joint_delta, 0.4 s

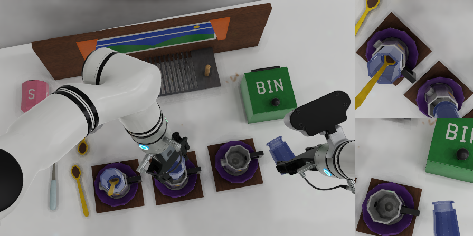R joints 70 66 -6 108 -132 32 -271, 306 -205 90, 23 9 -97, 26 -96 -3, 57. L joints -91 -93 -6 -49 -132 63 98, 325 31 120, -18 -19 -96, 71 -70 1, 43. Camera 174 51 929, 29 -5 -96, -16 -99 0

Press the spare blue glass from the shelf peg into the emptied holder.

R504527491483492510500499 L500499500500500500500457
